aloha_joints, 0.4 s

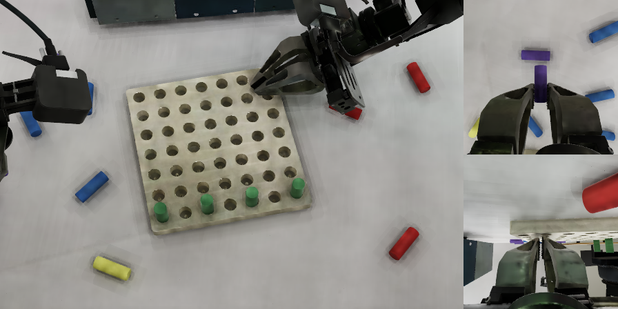R joints 9 49 4 68 64 -139, 401 -31 28, -17 82 -55, -98 -19 3, 2. L joints -10 10 43 7 42 60, 271 261 70, -8 10 -99, 97 24 -5, 12. Camera -1 5 702, 42 0 -91, 0 -100 0
[-0.175, 0.170, 0.752, 0.119, 0.737, 1.050, 0.18, 0.158, 0.854, 0.062, 1.187, 1.125, -2.418, 0.02]

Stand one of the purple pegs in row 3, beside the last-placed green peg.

[-0.202, 0.148, 0.737, -0.023, 0.725, 1.134, 0.00, 0.170, 0.869, 0.066, 1.168, 1.093, -2.417, 0.01]
